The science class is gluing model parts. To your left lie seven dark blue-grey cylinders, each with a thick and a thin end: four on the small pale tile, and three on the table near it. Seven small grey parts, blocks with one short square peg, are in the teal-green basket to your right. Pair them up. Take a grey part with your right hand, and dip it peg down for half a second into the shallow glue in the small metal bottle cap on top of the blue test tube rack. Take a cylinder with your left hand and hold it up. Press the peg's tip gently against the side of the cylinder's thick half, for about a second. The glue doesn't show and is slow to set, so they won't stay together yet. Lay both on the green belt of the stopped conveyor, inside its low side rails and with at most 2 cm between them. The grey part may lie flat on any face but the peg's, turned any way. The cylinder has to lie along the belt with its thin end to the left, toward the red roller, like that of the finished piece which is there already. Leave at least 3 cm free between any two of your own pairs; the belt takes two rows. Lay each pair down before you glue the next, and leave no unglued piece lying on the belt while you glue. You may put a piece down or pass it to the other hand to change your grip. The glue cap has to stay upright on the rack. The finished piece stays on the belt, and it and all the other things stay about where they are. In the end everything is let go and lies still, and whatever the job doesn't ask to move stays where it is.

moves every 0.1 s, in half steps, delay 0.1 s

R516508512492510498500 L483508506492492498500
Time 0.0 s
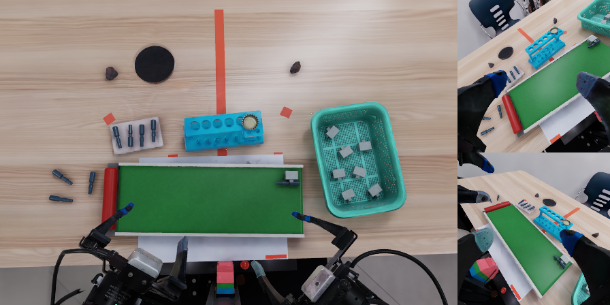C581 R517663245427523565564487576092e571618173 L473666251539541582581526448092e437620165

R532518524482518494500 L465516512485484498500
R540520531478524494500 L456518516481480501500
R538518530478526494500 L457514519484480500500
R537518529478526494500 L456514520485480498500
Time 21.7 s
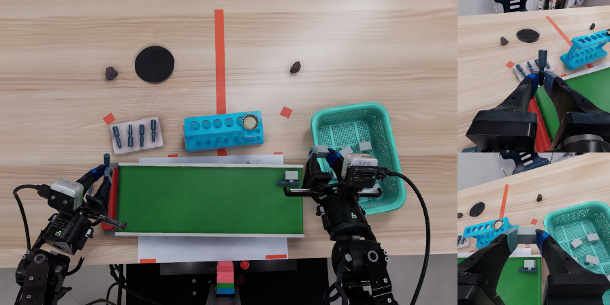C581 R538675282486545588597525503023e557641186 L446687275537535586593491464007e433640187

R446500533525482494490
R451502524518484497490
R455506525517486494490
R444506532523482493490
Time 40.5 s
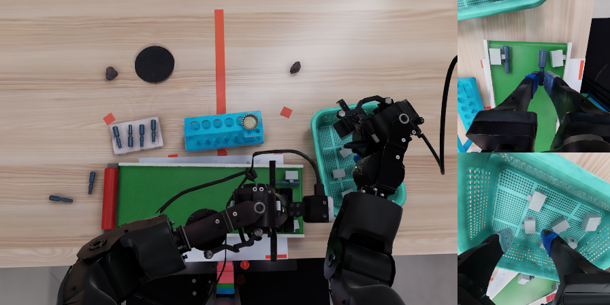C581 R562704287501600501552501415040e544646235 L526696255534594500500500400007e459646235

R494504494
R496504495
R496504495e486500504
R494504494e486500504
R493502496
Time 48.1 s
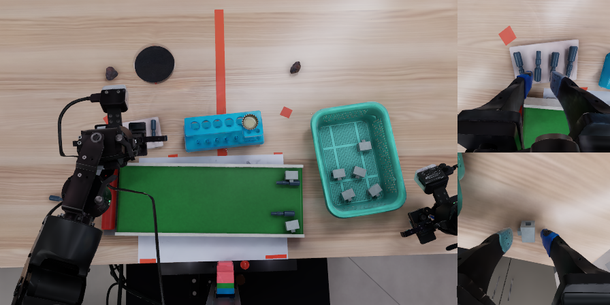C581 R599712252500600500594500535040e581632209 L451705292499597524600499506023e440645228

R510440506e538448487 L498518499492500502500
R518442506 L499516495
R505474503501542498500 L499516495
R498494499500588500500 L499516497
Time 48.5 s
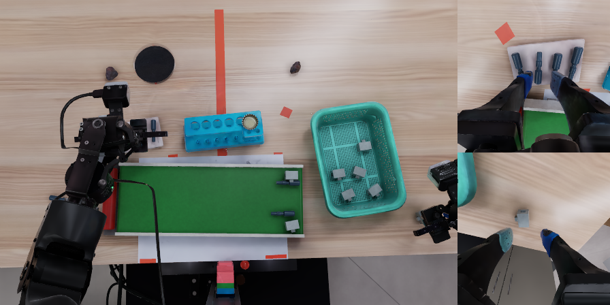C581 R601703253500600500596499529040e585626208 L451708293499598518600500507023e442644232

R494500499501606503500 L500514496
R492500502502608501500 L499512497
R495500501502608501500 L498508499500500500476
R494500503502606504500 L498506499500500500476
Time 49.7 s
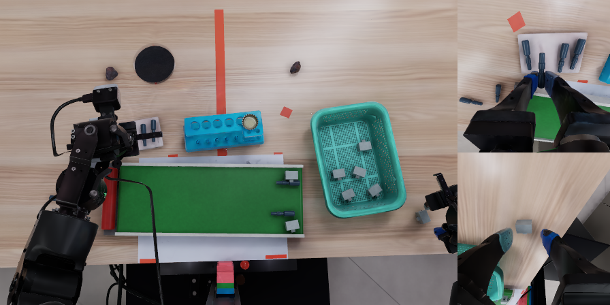C581 R601706252500600500534500406040e576637207 L449701289497598517599500516008e438644228

R498500503e485514505 L467478446502476501492
R493500508 L460482437499474502492
R500498504 L463488437500474500492
L461492435502472501492
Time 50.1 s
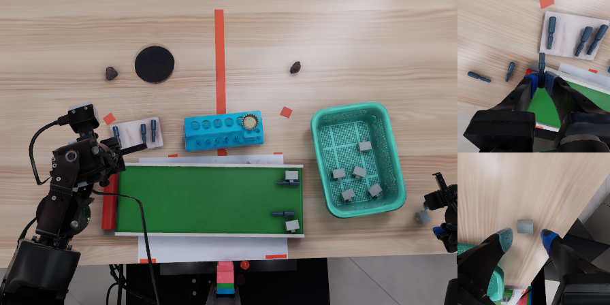C581 R600706253500600500535500406040e575638208 L443697279494598517595500532008e433644218

L461496433501472503492e497502431
L461500435502474501492e508504431
L461504435500472500492
Re488510505 L462508434500472500492
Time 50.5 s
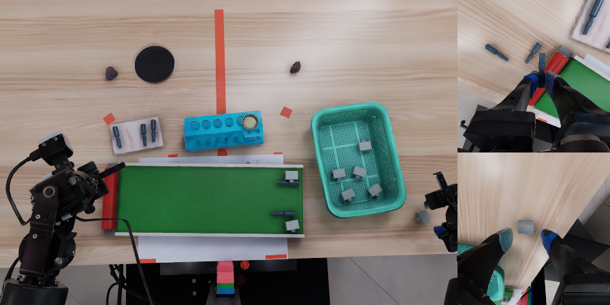C581 R600706253500600501535500406040e574639208 L435696267490598517587501550008e432644205

Re486510504 L463510437500474500492
L461514433499472502492e538504439
L461516435499472502492e551510444
L468526437500472500492
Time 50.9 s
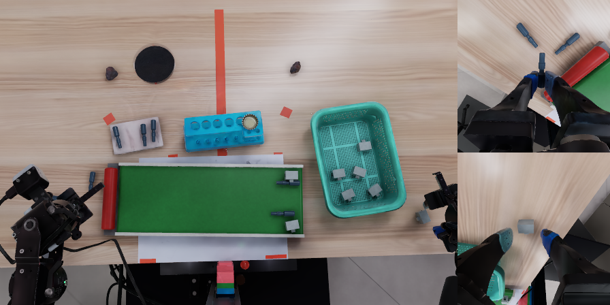C581 R600706253500600501535501406040e573640208 L427699255486598515576501565008e436644194

L468528444500474500492
L474528450500478500492
L476524458499482502492e543510486
L485526470497484501492e549516499
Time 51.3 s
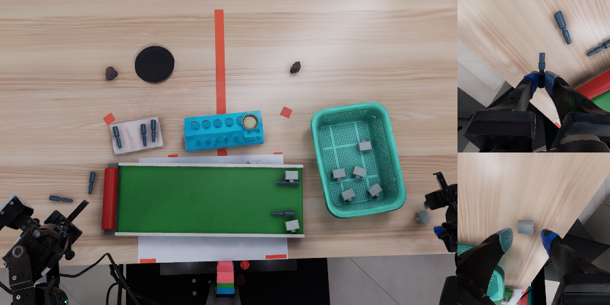C581 R600706253500600500535500406040e573640208 L421703246484598514564500577008e443644187

Re488508505 L491526481498484499492
Re488510505 L493520491500486500492
L491516492500488500492
L494514494500490500492e524510510
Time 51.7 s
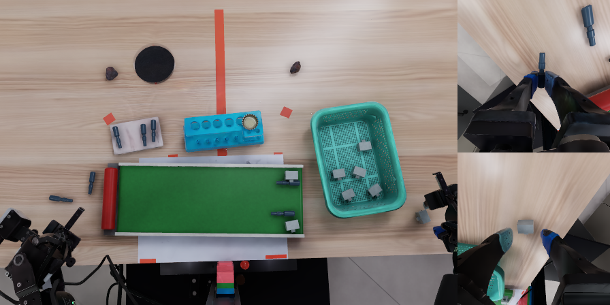C581 R600706253500600501535501406040e572641209 L420708242483598511557500582008e449647188

L492512493502490501492e526510511
L496514495502490501492
L492514493499492502492
L496508495
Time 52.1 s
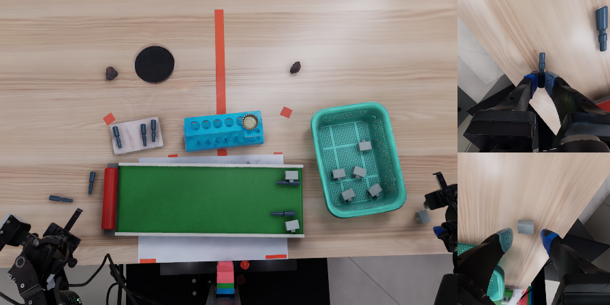C581 R600706253500600500534500406040e572641209 L419711241482598511552500586008e453648189

L497502498
L496500500
L496500500
L496498500
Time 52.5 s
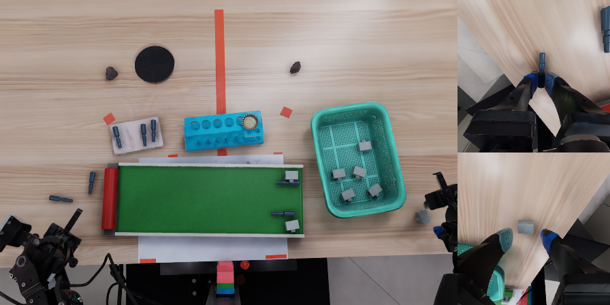C581 R600706253500600500535500406040e571641209 L419712241482598511551500586008e453648189

L496498500
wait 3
R496504502 L498500499500498500518
R492506505 L500500500500498500518
R492508502 L500498500500500500513
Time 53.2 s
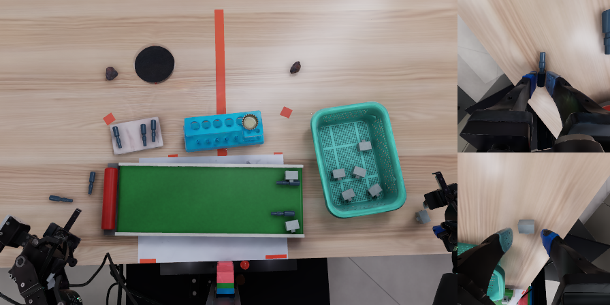C581 R600706253500600501535501406040e571641209 L418712241482598510550500587018e453648190

R496508500
R500512500 L494478503494500490500
R501516498 L486456508489500480500
R499518497 L471450518490500478500e449500535
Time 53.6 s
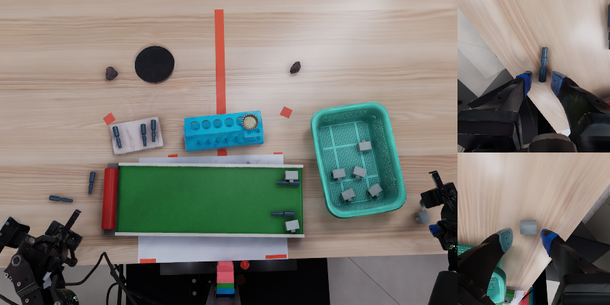C581 R599708254500600501534501406040e570642210 L419710240488599506550501587025e451648191

R499518497e486510512 L474462520488500477500e451500543
R498516499e486510512 L487484511492544486500
R497514501 L492494505498590496500
R500510500500500500491 L504502493496608500500
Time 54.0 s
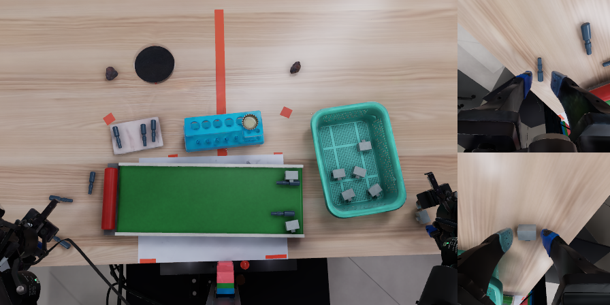C581 R599711253500600500535500406040e568643212 L414703244499600502567499574025e440646196

R500508500500500500491 L504506489495608501500e435458476
R500506500500500500476 L501504491497608501500e431450483
R500504500500500500481 L498504487495610501500
R500502500500500500489 L503504488496608500500
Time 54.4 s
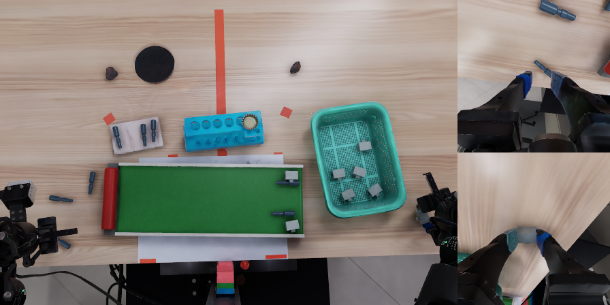C581 R599712253499600500535501406024e568643212 L415703244500600502600500505025e429639193

R501500498500500500490 L502504489496610500500
R501484498498500499490 L501504487495608501500
R499468497498500499490e495502488 L503504488496608500500e440434523
R499444502510492494490e493502465 L503504488496604500500e428410543
